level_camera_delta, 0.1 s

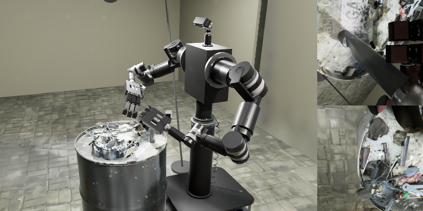R -187 733 1966, 57 78 -26, -64 23 -73, 117, tips -38 84 167, 68 210 227, 67 239 202, 64 257 170. L -27 703 1683, 7 -32 95, 95 -28 -17, 28, tips -24 -98 157, -25 -148 162, -42 -142 118, -40 -160 92. Camera 872, 0 34 94, 100 0 0

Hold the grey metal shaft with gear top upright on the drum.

R500500500500500500500t500500500i500500500m499500500r500500500 L495501498497524502499t500500500i500500500m500501500
